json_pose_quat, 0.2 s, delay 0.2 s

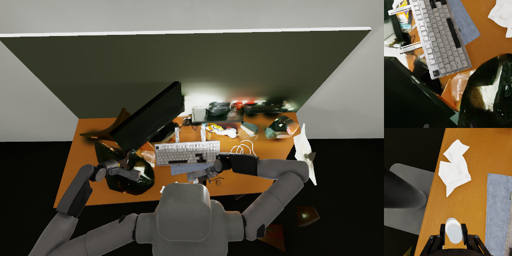R 239 -40 100, -12 47 -87, 97 26 0, 26. L 341 318 233, 52 -31 -80, -77 24 -59, 70. Camera -8 0 1258, 46 -1 -89, -1 -100 1
{"right": {"position": [0.239, -0.040, 0.100], "rotation": [0.199, -0.589, -0.768, -0.154], "gripper": 0.026}, "left": {"position": [0.341, 0.318, 0.233], "rotation": [0.130, -0.543, 0.778, -0.290], "gripper": 0.070}}

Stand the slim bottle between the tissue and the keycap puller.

{"right": {"position": [0.239, -0.040, 0.097], "rotation": [0.198, -0.589, -0.768, -0.154], "gripper": 0.015}}
